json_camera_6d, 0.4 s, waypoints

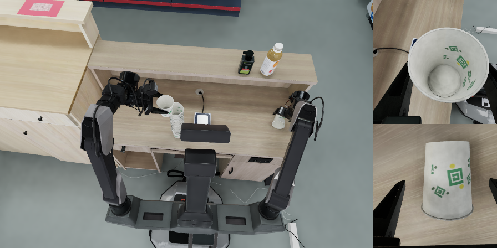R 558 -41 1253, 1 15 99, 90 42 -7, 92. L -91 -84 918, 87 15 46, 10 88 -47, 66. Camera 1158, 1 -46 -89
{"right": {"position": [0.558, -0.041, 1.253], "rotation": [0.431, -0.892, 0.135, 0.903, 0.425, -0.070], "gripper": 0.092}, "left": {"position": [-0.091, -0.084, 0.918], "rotation": [0.476, -0.454, -0.753, 0.100, 0.879, -0.467], "gripper": 0.066}}

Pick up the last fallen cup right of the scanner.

{"right": {"position": [0.559, -0.036, 1.287], "rotation": [0.431, -0.893, 0.131, 0.902, 0.426, -0.069], "gripper": 0.083}, "left": {"position": [-0.053, -0.108, 0.932], "rotation": [0.464, -0.441, -0.768, 0.103, 0.888, -0.448], "gripper": 0.056}}
